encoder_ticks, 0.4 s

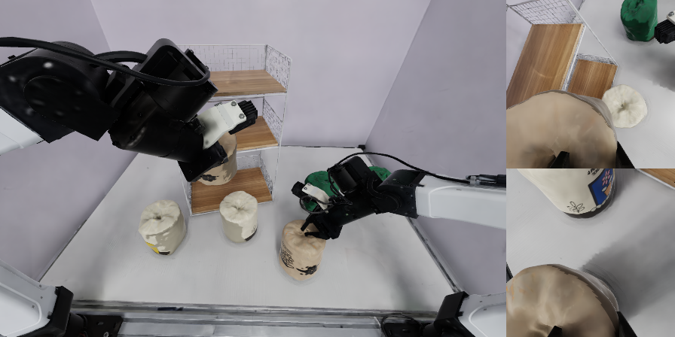R joints 40 80 51 -31 -21 -6, 218 -137 123, 13 57 -81, 81 -54 -25, 35. L joints -67 92 110 -68 -26 7, 228 75 353, 65 -34 -68, -74 -52 -44, 31. Camera -87 6 590, 76 0 -66, 2 -100 2
2507,2958,2632,1701,1810,1980,35,1286,3094,3299,1270,1748,2133,31

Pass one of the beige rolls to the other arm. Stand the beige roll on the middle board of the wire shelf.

2559,3015,2685,1751,1844,2005,31,1286,3095,3299,1270,1748,2133,28
